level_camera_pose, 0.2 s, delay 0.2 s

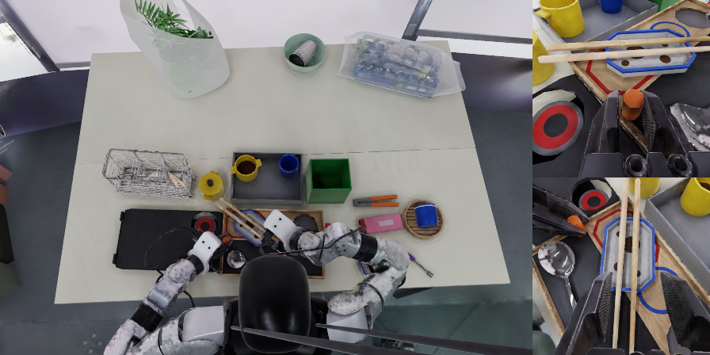R 13 1001 253, -57 71 41, 57 -2 82, 41. L -99 1041 240, 59 50 64, 73 0 -68, 16. Camera 1103, 0 93 37, 100 0 0
R503750313443571541557498582041 L475760310559550564573500432016

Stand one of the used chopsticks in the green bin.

R503751314444572541558498582040 L475760310559550564573500432011
